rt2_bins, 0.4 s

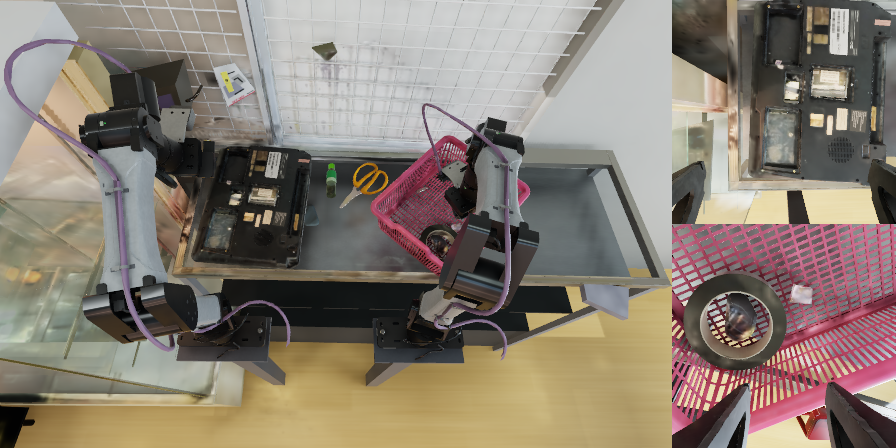R 257 -336 160, 4 -15 -99, 45 -88 15, 40. L 273 269 301, 46 -2 -89, -1 -100 1, 90. Camera -175 -19 896, 47 -1 -88, 1 -100 2

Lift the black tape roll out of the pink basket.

0 129 123 88 136 160 137 142 128 128 128 128 128 128 0
